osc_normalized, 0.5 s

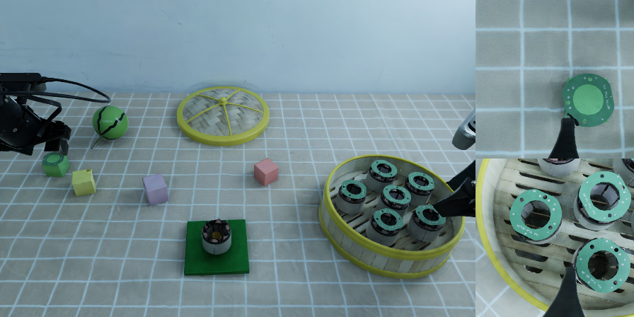R 371 -294 122, 32 37 -87, 73 -68 -2, 58. L 526 362 82, 47 -2 -88, -3 -100 0, 58. Camera 11 20 514, 75 -1 -67, -1 -100 1

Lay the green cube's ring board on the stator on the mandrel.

[0.000, 0.000, 0.000, 0.000, -0.006, -0.001, -0.20, 0.004, 0.016, -0.005, -0.001, -0.002, 0.005, -0.18]
